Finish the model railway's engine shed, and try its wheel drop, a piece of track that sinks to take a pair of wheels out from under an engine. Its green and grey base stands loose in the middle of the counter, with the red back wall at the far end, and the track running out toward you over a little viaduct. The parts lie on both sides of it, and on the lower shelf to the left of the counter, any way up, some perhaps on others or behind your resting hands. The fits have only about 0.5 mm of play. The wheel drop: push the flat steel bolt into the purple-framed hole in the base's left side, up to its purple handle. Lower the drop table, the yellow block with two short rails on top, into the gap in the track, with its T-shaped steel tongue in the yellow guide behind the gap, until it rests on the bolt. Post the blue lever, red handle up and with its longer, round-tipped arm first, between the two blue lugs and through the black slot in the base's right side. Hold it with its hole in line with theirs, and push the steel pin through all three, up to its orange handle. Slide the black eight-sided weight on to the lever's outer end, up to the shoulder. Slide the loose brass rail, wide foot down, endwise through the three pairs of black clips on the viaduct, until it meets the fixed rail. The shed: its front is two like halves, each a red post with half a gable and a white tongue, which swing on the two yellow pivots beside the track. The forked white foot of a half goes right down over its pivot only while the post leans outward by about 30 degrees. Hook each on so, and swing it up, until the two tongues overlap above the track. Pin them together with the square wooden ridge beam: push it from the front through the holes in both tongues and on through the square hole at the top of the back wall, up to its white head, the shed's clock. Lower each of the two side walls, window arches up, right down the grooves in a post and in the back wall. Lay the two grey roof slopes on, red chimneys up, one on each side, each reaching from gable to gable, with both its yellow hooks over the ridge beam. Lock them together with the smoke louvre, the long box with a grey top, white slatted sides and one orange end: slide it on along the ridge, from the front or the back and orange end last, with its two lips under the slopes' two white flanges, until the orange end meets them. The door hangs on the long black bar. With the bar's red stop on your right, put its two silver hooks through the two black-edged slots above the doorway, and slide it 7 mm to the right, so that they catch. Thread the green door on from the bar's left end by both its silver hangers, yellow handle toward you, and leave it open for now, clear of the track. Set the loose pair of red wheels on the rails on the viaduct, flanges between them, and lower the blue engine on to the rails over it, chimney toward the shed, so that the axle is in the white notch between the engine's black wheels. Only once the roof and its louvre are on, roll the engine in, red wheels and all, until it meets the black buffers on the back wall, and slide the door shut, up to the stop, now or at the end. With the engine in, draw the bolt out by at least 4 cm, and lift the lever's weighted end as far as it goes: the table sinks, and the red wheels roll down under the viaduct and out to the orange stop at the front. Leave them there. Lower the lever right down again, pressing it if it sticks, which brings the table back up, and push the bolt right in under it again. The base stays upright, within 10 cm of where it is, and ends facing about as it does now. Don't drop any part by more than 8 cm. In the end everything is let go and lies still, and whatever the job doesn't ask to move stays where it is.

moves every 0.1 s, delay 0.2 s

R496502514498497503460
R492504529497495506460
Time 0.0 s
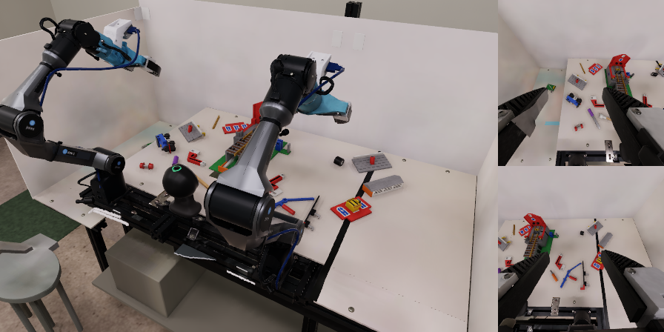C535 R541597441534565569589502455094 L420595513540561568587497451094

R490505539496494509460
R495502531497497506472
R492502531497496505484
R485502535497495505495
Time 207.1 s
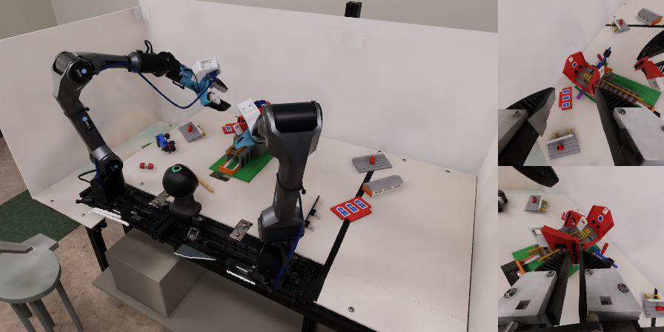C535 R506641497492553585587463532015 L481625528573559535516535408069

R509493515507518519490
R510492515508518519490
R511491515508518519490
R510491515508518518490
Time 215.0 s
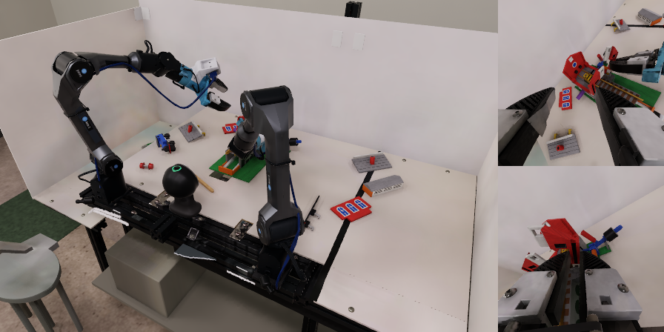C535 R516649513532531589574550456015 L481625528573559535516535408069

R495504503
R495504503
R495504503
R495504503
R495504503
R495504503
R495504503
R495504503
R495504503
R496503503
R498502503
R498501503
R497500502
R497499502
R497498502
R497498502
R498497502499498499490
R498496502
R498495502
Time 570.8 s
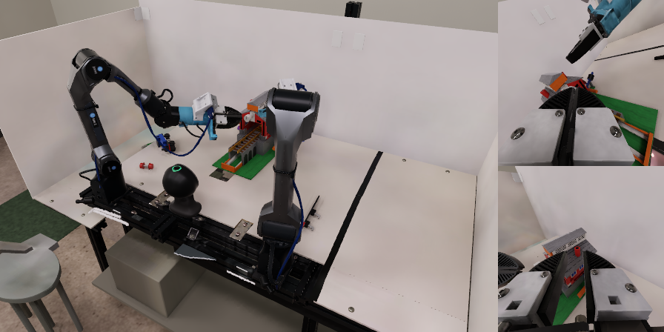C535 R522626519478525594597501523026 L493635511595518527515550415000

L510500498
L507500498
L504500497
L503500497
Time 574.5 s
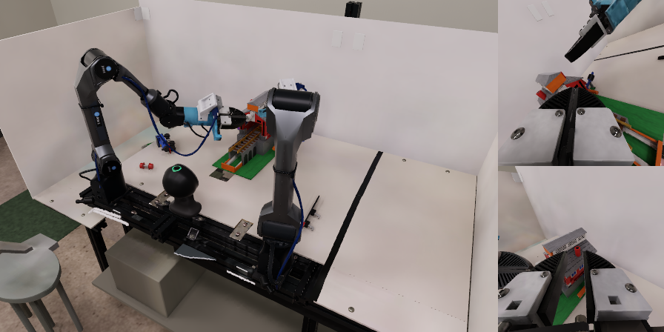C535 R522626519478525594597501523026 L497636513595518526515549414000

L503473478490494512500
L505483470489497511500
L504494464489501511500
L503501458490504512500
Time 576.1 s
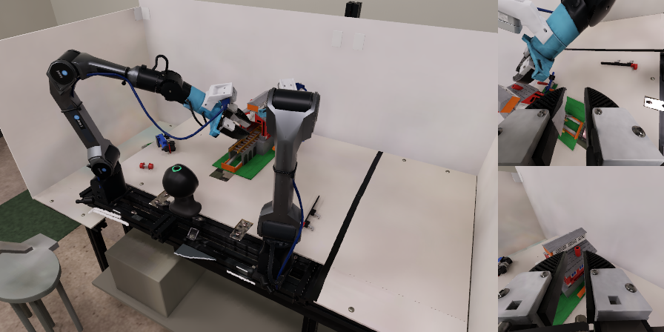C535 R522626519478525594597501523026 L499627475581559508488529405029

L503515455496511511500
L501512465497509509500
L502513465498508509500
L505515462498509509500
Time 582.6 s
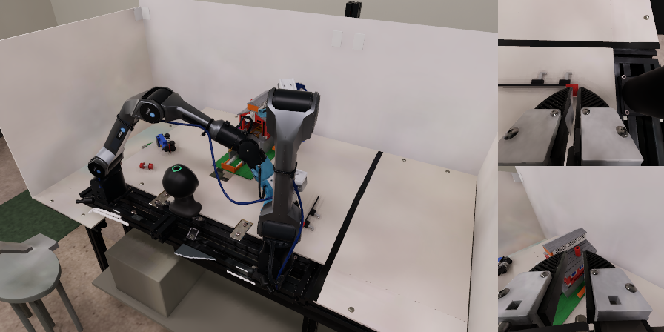C535 R522626519478525594597501523026 L533670423553580472454500411008

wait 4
L500495500
L499490500
L499480501
L498473502
L498476502
L499481502
L499488503
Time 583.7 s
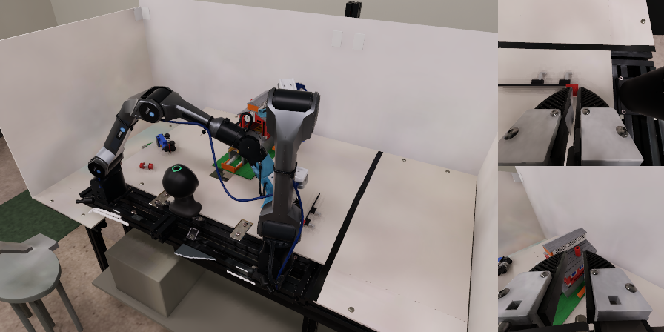C535 R522626519478525594597501523026 L533667422552581472454499411008

L498493503
L498493503
L498493503
L499494502
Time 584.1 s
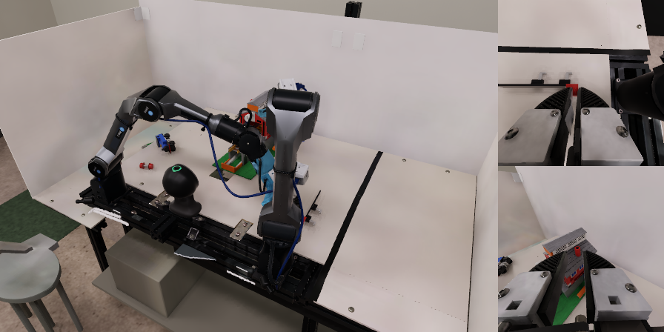C535 R522626519478525594597501523026 L533664422553580472454500411008

L500495502
L500498502
hold
hold
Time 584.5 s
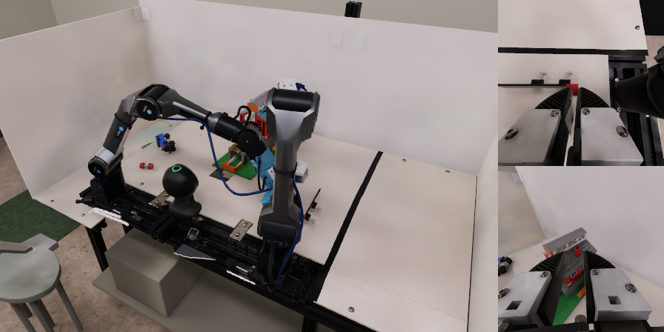C535 R522626519478525594597501523026 L532663423553580472454500411008

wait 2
R507502490502495495540
R513504479505491490540
R518512472505487487529
R518517469505485485510
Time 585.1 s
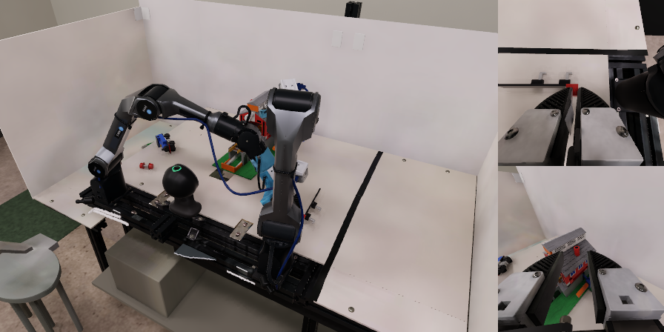C535 R523626518477524594597500523041 L532663423553580472454500411008

R512514476505488488500
R508513479504487488500
R507511480503486487500
R504506485502490490500 L498491512501494500493
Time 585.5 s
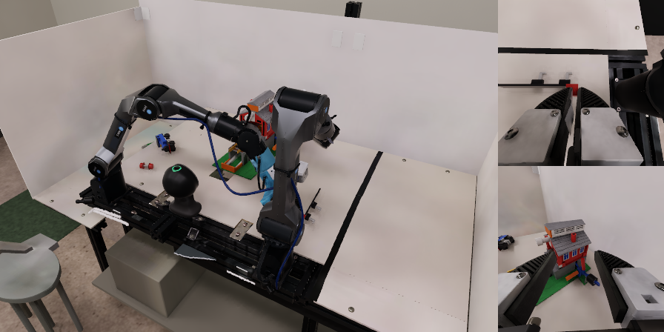C535 R531631508467523591592485537069 L532663423553580472454500411008

R502502493502494494500 L497483525501488500493
R500498499502498497500 L496480531501485501493
R500497501 L493481536501483501493
R500498501 L490484538500481502493
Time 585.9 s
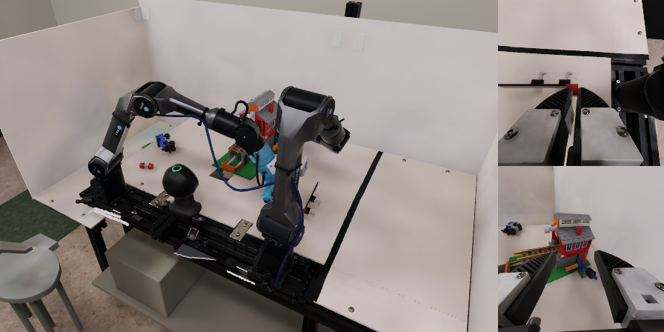C535 R532633504460525588586476546069 L533658426555580477460501408008

R500498502 L489490531500484502493
R500498502 L488491532500483502493
R500498501 L486491535500481502493
L488496528500484502493
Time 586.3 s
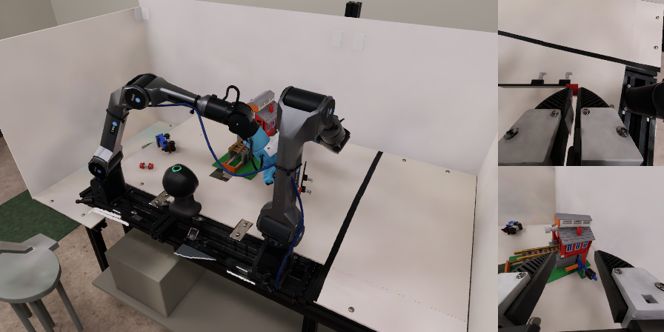C535 R532633504460525588585475546069 L531651436559580487476502403008

L487496530501483502493
L485496534501480502493
L481497540500477502493
L480497542500475501493
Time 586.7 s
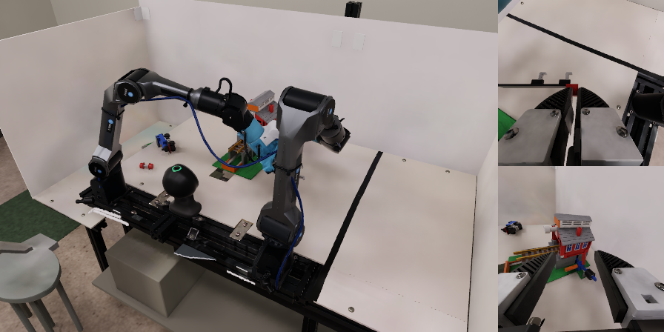C535 R532633504460525588585475546069 L528647447560580500497502400008

L479498543500475501493
L478499543501475500493
L477500543501475500493
L476501544501475499493
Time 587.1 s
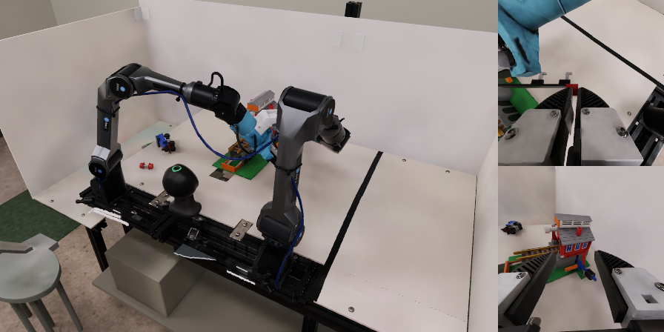C535 R532633504460525588585475546069 L522643459559579516524501403008

L483503531501483500493
L482504531502483500493
L480503534502482500493
L483503527502485500493
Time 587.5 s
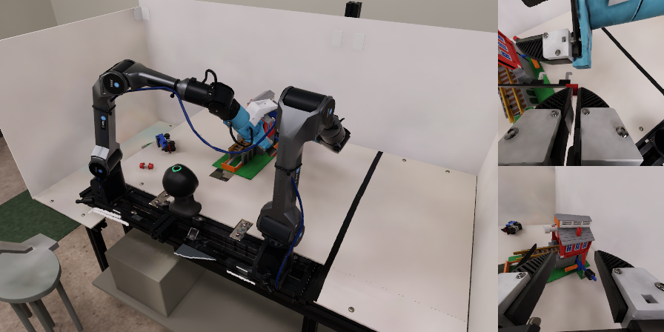C535 R532633504460524588585475546069 L516642472555578530547501412008

L481502530502484499493
L478502534503482499493
L481503529503484499493
L479502531503483499493
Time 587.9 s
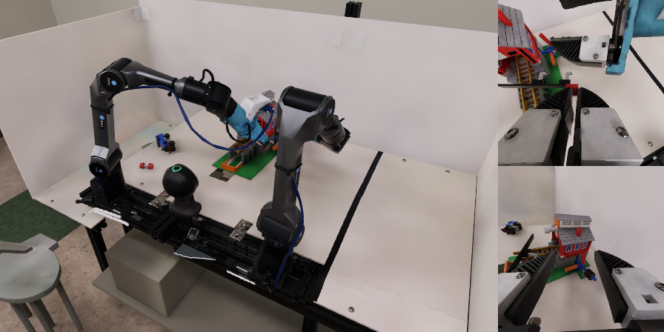C535 R532633504460524588585475546069 L511641480551576540562500421008

L476501534504482498493
L479501529503485499493
L482501530503486499493
L486502529503488499493
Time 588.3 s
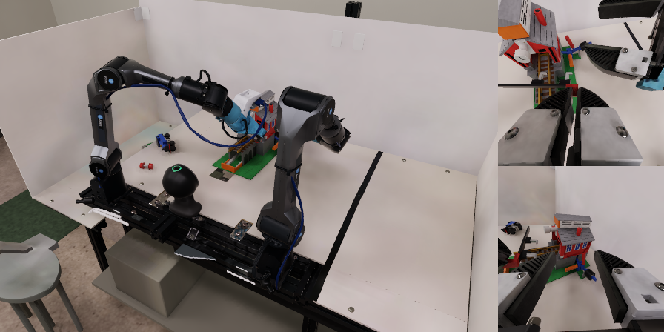C535 R532633504460524588585475546069 L506640489545573551575499434008

L488503527504490500493
L490503521503492500493
L495504517503495502493
L498505515502497502493
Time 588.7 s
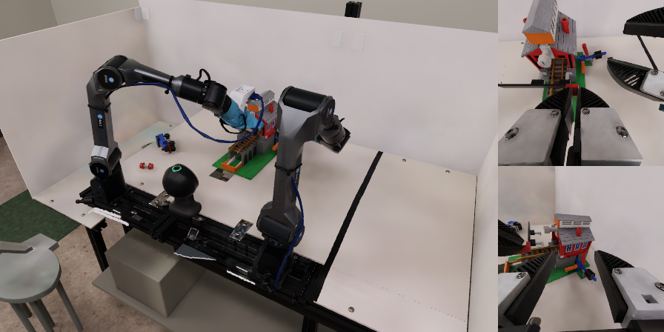C535 R532633504460524588585475546069 L503639497542571557582497443008

L501506513502499502493
L503506512
L504506511502500503493
L506506510501500503493
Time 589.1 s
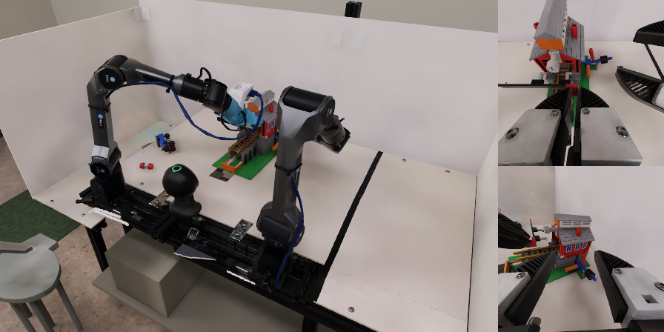C535 R532633504460524588585475546069 L502639502540570559585497447008

L507507509
L505508506
L504508503
L503508501
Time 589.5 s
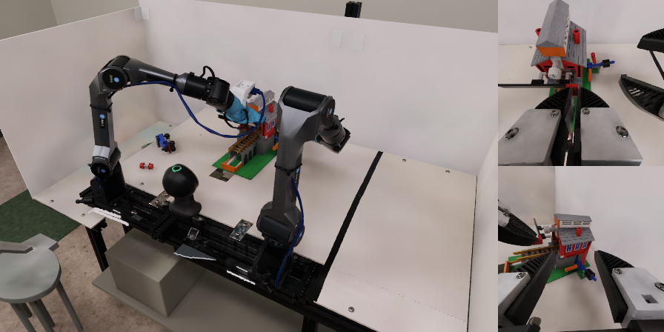C535 R532633504460524588585475546069 L503638505539570560585498448008

L503508501
L502508501
L502507500
L502506500
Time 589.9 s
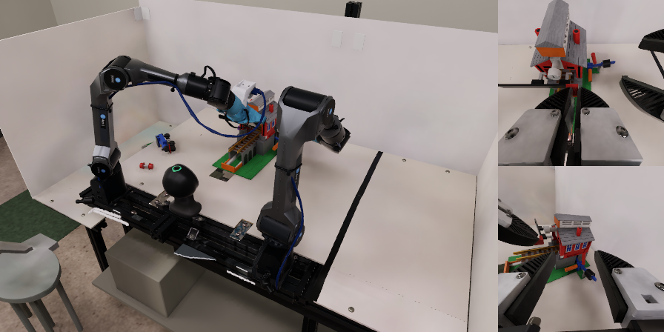C535 R532633504460524588585475546069 L503639505538570560585499448008

L501503500
hold
hold
hold
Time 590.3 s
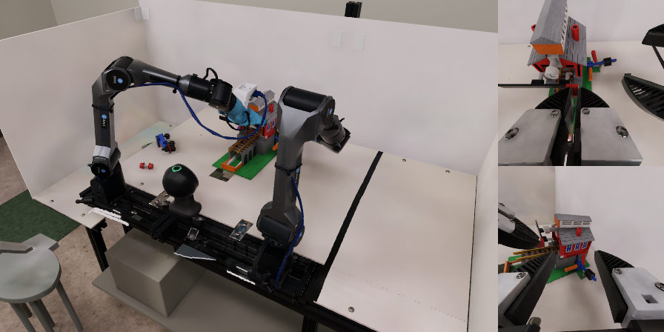C535 R532633504460524588585475546069 L504640505537571560585500447008

L502500504501500499493
L504499507
L504499507
L504499507
L504499507
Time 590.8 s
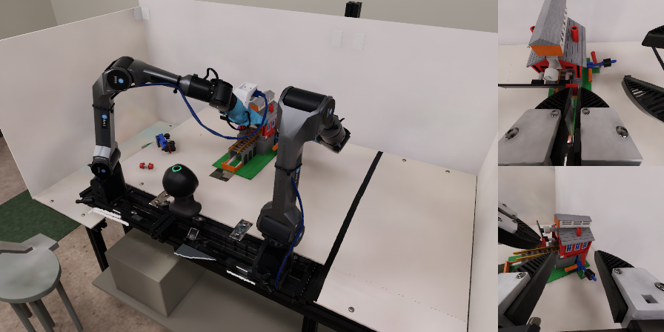C535 R532633504460524588585475546069 L504640506538570560585500447008

L504499506
L503500506
L503500505
L503500504
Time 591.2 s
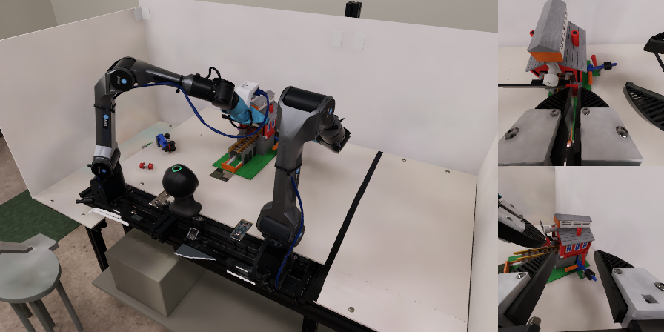C535 R532633504460524588585475546069 L506640508538570561585500447008

L502500502
hold
hold
hold
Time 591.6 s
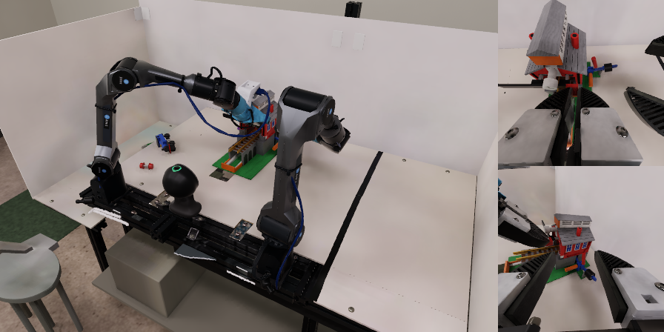C535 R532633504460524588585475546069 L507640510538570561585500447008

L502500503
L503499505501500500493
L503500505
L503500504
L503500505
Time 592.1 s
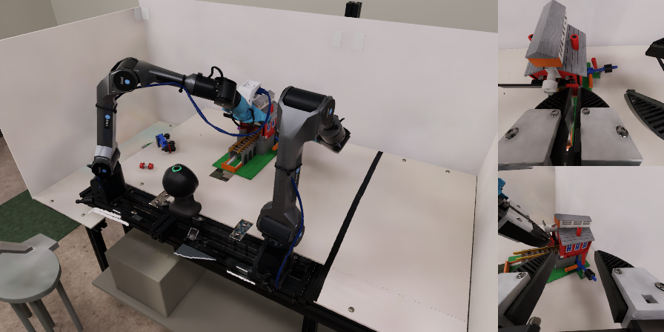C535 R532633504460524588585475546069 L507640511538570561585500447008

L502500504
L501500502
hold
hold
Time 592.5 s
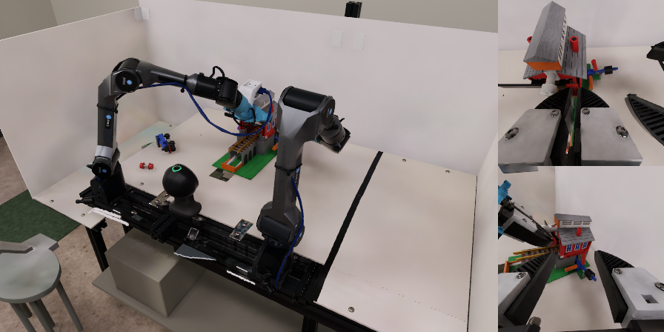C535 R532633504460524588585475546069 L508640512538570561585500447008

hold
L500500500500500500508
hold
hold
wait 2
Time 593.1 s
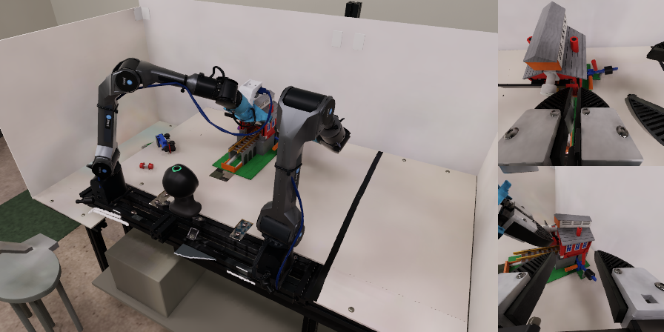C535 R532633504460524588585475546069 L508640512538569561585500447008

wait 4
L500500501500501500500
L500500501500502499500
L501500500
L501501499
L501500498
L502500498
L502500498
